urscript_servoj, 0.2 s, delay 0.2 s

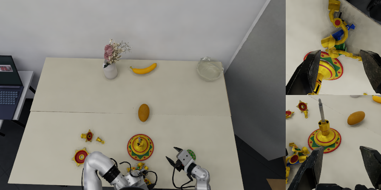R joints -6 -43 -28 -38 34 60 54, 260 -155 153, 61 68 -42, 75 -67 0, 51. L joints -100 29 -90 -52 -8 71 -56, 165 -9 81, 17 -16 -97, -48 85 -22, 56. Camera 72 -42 1107, 46 3 -89, 3 -100 -2
servoj([-0.1081, -0.7545, -0.4833, -0.6678, 0.5873, 1.0405, 0.9449]) # right
rq_move(95) # right
servoj([-1.7430, 0.5145, -1.5642, -0.9149, -0.1434, 1.2347, -0.9802]) # left
rq_move(79) # left

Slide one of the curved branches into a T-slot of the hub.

rq_move(94) # right
servoj([-1.7939, 0.4196, -1.6040, -0.8741, -0.1405, 1.2322, -1.0065]) # left
rq_move(76) # left
